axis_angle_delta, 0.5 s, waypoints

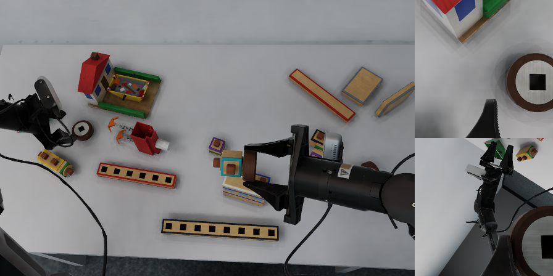R 202 -43 302, 35 85 -40, -81 5 -59, 51. L 396 390 57, 25 -42 -87, -86 -50 -1, 69. Camera 1 -6 849, 41 6 -91, 1 -100 -6

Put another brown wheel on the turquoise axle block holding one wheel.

right position: 0.0 0.0 0.0; rotation: -0.43 -0.81 0.41 0.2; gripper: 0.9
left position: 0.6 -2.2 -3.6; rotation: -0.92 0.31 -0.22 1.3; gripper: 7.0
